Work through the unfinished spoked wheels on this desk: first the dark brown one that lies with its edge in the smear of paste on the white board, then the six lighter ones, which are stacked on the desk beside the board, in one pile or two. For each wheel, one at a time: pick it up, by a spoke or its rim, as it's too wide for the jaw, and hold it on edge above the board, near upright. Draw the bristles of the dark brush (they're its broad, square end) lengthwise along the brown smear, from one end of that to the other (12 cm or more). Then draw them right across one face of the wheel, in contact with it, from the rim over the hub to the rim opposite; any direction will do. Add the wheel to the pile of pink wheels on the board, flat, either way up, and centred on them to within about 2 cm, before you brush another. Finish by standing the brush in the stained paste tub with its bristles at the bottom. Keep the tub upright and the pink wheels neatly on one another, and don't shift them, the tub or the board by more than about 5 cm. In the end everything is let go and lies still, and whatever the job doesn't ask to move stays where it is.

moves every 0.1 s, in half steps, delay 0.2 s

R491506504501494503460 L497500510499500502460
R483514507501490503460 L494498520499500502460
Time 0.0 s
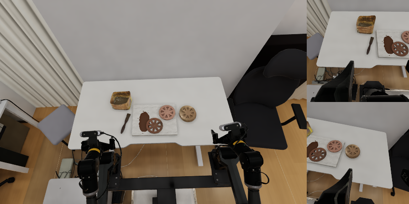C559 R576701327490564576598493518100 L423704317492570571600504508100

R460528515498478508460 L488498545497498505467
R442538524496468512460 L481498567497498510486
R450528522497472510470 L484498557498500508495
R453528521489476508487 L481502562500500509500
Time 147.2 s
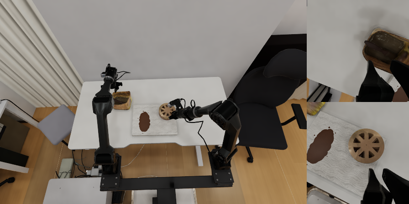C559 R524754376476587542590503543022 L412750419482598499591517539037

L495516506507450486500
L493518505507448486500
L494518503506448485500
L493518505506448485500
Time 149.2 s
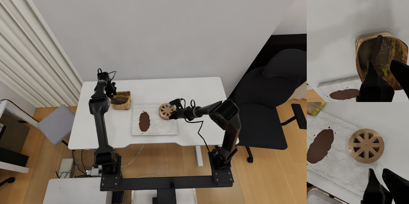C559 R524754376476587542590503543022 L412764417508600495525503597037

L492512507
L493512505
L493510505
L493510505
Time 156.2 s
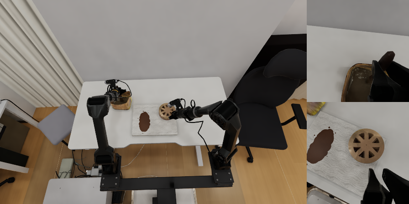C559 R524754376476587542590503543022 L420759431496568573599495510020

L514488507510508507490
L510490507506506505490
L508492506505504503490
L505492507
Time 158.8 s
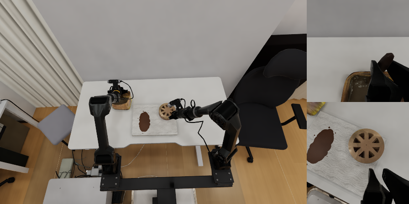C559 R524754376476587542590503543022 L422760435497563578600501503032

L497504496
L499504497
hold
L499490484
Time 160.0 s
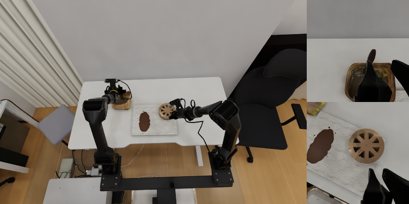C559 R524754376476587542590503543022 L423743424498563578600500502041

L500504491
L499500493
L498498495
L500498496
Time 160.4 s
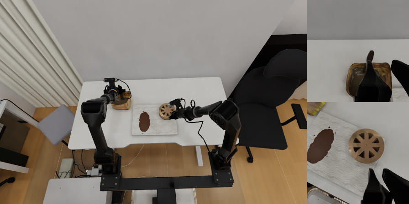C559 R524754376476587542590503543022 L423740423498563578600501502041

hold
hold
hold
hold
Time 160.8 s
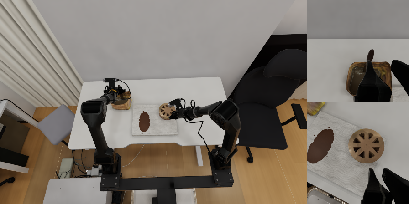C559 R524754376476587542590503543022 L423740422498563577600501502041

hold
hold
hold
hold
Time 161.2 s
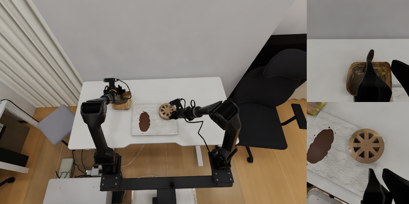C559 R524754376476587542590503543022 L423740422498563578600501503041

hold
hold
hold
hold
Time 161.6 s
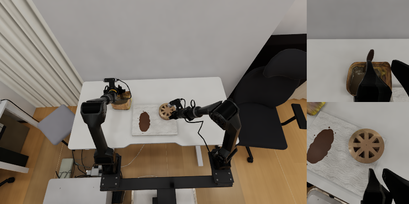C559 R524754376476587542590503543022 L423740422498563577600501503041

hold
hold
hold
hold
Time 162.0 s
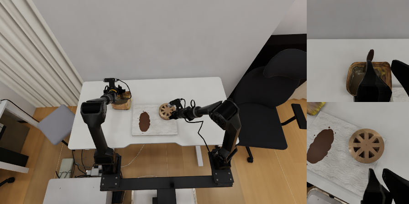C559 R524754376476587542590503543022 L423740422498563577600501503041

done
